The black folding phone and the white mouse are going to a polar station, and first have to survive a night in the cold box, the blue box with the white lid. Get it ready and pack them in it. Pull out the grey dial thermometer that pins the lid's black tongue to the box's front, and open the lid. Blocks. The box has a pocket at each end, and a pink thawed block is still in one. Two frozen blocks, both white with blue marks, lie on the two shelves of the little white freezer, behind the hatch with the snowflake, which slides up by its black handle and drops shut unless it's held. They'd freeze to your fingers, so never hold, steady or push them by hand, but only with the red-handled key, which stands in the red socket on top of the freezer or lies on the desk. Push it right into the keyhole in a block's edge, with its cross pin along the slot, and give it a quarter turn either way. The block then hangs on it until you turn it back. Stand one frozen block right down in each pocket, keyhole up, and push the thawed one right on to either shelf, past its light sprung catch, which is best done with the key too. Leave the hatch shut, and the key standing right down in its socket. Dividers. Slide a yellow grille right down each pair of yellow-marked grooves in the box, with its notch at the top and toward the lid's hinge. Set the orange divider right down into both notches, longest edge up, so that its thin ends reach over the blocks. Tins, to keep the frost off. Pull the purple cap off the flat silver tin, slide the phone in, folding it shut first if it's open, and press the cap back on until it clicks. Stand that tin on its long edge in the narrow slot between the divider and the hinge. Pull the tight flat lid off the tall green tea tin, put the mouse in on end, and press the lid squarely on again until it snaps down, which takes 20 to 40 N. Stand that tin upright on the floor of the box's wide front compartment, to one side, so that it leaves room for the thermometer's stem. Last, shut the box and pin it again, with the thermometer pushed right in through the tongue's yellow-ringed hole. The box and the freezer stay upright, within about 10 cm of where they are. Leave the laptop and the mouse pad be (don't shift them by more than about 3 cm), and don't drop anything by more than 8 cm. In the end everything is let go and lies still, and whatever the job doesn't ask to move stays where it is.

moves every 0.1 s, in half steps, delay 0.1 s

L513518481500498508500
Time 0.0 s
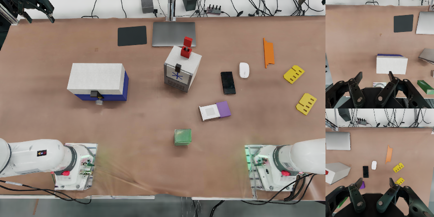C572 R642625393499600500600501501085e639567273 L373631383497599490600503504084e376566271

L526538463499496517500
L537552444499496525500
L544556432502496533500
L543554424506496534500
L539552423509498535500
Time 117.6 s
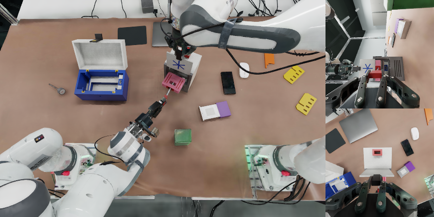C572 R514654359500600500590500456027e611578288 L497693323568496573504600503036e428594214

hold
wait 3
L504498507
L506496513499500498490
L509496516497500497490
L512498519
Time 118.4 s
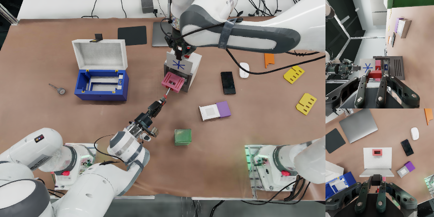C572 R514654359500600500590500456027e611578288 L496693324567495574504600503036e428594214

L517502520
L520504523
L521506521
L520508519
L519510515
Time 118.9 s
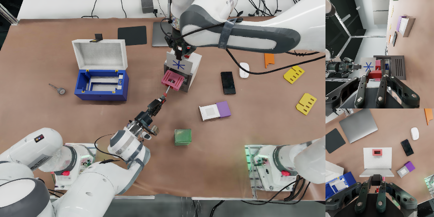C572 R514654359500600500590500456027e611578288 L496691325566494575506600502036e428594214

L518510511
L516510510
L511508507
L506506500
L503504497
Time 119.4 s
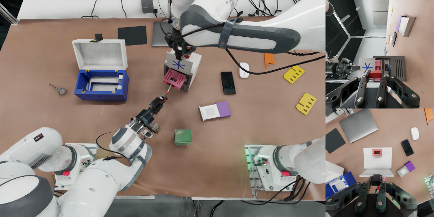C572 R514654359500600500590500456027e611578288 L498692328567495574505600502036e430595216

L502504493
L500502494
hold
hold
hold
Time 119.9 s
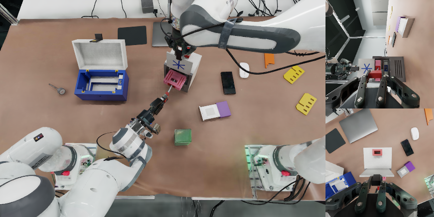C572 R514654359500600500590500456027e611578288 L499693327568496574505600501036e430595216

L502498506
L504498511
L504498511
L507498517
L508498519
L507498517
L507500517
L510500518
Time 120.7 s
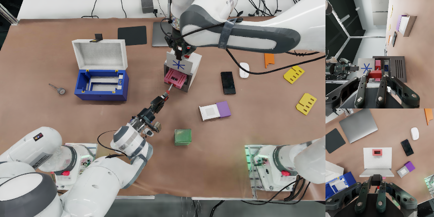C572 R514654359500600500590500456027e611578288 L500693329568496574505600501036e431596217

L509500514
L507502510
L504502507
L504502505
L503502503
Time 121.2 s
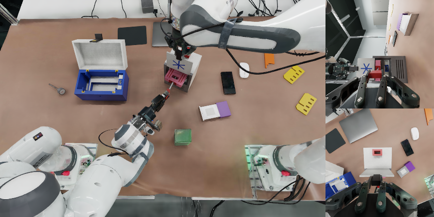C572 R514654359500600500590500456027e611578288 L500692331568496574505600501036e432596218

L503502503
hold
hold
hold
hold
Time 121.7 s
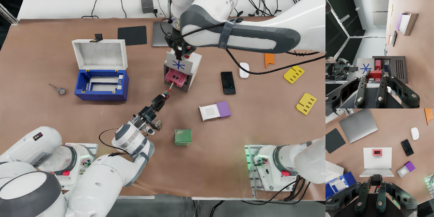C572 R514654359500600500590500456027e611578288 L501693331568496574505600501036e433597218

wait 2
L508500519
L518502538
L527504559
L530502570
L532504570
L529504560
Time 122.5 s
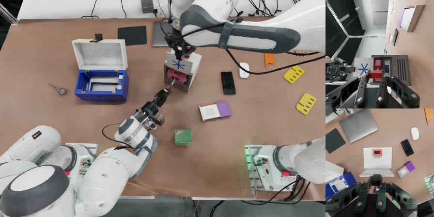C572 R514654359500600500590500456027e611578288 L504693339568496574505600501036e437599221

L527504546
L519504528
L517504520
L514502517
L514502517
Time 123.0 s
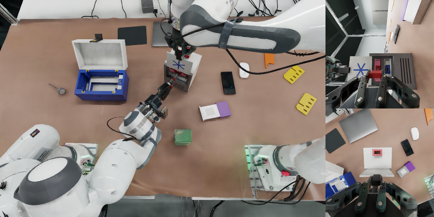C572 R514654359500600500590500456027e611578288 L508693348568496574504600502036e441603226

L514500517
L514500519
L513500521
L513500523
L512502517
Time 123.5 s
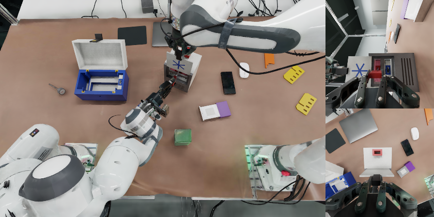C572 R514654359500600500590500456027e611578288 L509693350568496573504600502036e443605227

L508502512
L506502506
L505500503
L503500501
L503500501
L503500501
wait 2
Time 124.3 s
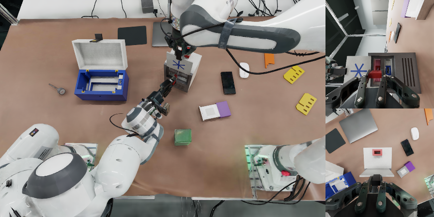C572 R514654359500600500590500456027e611578288 L510693352568496573505600502036e443605228

L502502499507498515490
L500502500515498529490
L499500498521500542490
L499500498524500549490
L499500498525500553490
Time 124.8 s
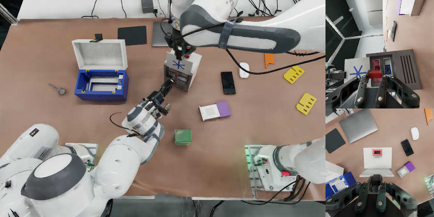C572 R514654359500600500590500456027e611578288 L511694352568499574493599508036e443605227

L499500498525500553490
L497500499525500553490
L497502499527500554490
L497502499527502554490e500530458
L497502499527502554490
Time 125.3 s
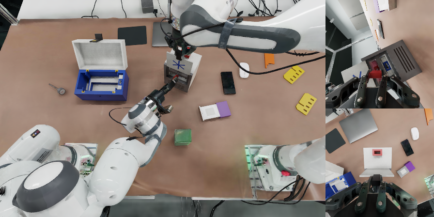C572 R514654359500600500590500456027e611578288 L511694352566510575462590521036e441605224

L497502499529502554490
L497502499529502554490
L497502499529502554490e504536465
L496502499529502554490e503532470
L496502499527502554490
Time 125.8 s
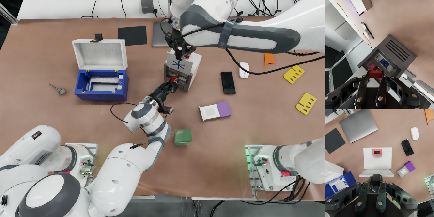C572 R514654359500600500590500456027e611578288 L511694352561519576436569534036e441609219

L496500499527502552490
L496500499527500552490
L496500499529500552490
L496500499529502554490e508548472
L496500499531502553490e507548475
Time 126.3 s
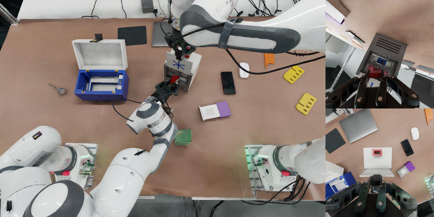C572 R514654359500600500590500456027e611578288 L510694352554527580418540542036e442613216

L496500499529502552490
L497500499528500550490
L497500499521500535490
L497500499515500521490
L497500499511500509490
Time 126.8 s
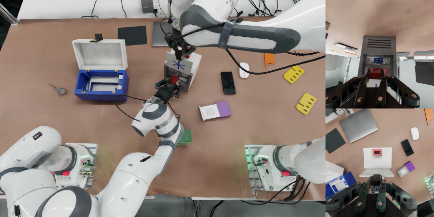C572 R514654359500600500590500456027e611578288 L510694352547531583412508547036e443620213

L497500499508500506490
L495498489507500502490
L490498480
L487498473
L482498464
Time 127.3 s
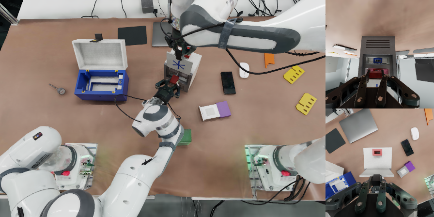C572 R514654359500600500590500456027e611578288 L510694352546530583412505547036e444623212

L478498457e474492462
L477496453e471488461
L476496455
L474494458
L475492460
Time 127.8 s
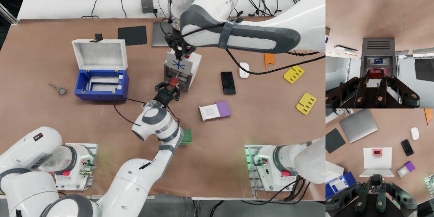C572 R514654359500600500590500456027e611578288 L509695349546530584412504547036e442623209

L476490462
L477488467
L478488471
L482488476
L483488478
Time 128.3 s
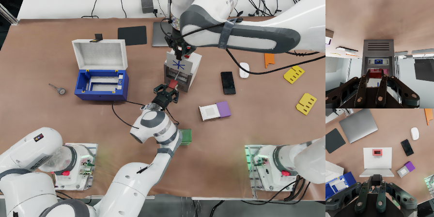C572 R514654359500600500590500456027e611578288 L508696346546530584412504547036e441623207

L483488480
L483488480
L485488484
L488488489
L493490498
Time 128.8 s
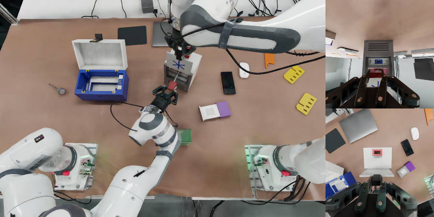C572 R514654359500600500590500456027e611578288 L506695343546529584412504547036e439623204

L497492505
L500494508
L502496508
L502496508
L502496508
L502498508
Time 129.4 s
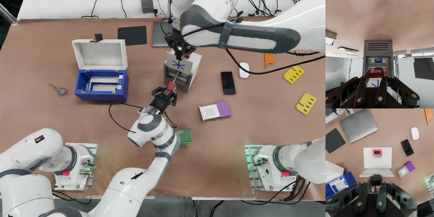C572 R514654359500600500590500456027e611578288 L505694343546529584412503547036e438623203

L502498508
L502498508
L501500504
hold
L502504499
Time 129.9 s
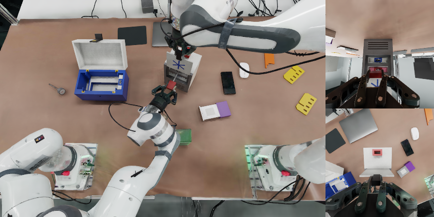C572 R514654359500600500590500456027e611578288 L506694344546528584412504547036e438621204

L501504497
L501504497
L501504497
L501504497
L501504497
L501504497
L501504497
L496504487
L490504476
L484504463
L479502454
L468500464
L459500477
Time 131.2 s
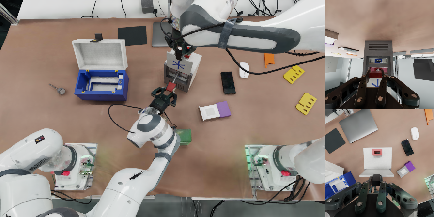C572 R514654359500600500590500456027e611578288 L505694341546530584412505547036e437621202

L452500494
L452498507
L463496507e489476499
L477496507e494472508
L489498505
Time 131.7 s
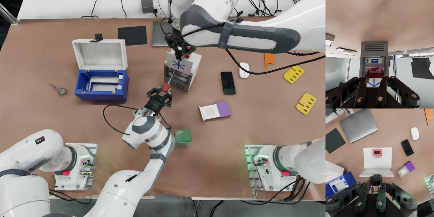C572 R514654359500600500590500456027e611578288 L499695341545528585411503546036e435621200

L495500506
L499502511
L500504515
L504506513
L506508506
